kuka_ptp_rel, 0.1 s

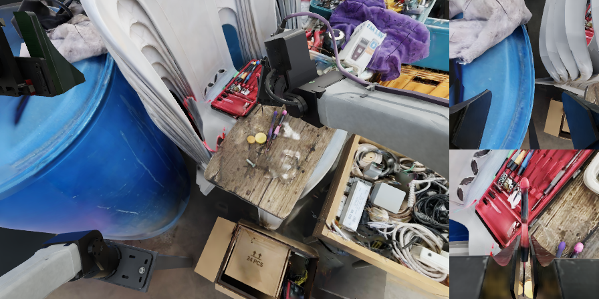R joints 38 122 89 -4 9 28, 457 32 87, 71 36 -60, 23 -93 -29, 10. L joints 17 59 75 -52 13 9, 276 364 305, 82 1 -57, 1 -100 0, 87. Camera 62 0 558, 42 18 -89, 20 -97 -10

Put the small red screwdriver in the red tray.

R: PTP_REL {A1 0.42, A2 1.72, A3 2.29, A4 -0.79, A5 2.59, A6 3.57}
R: GRIP(0.0)
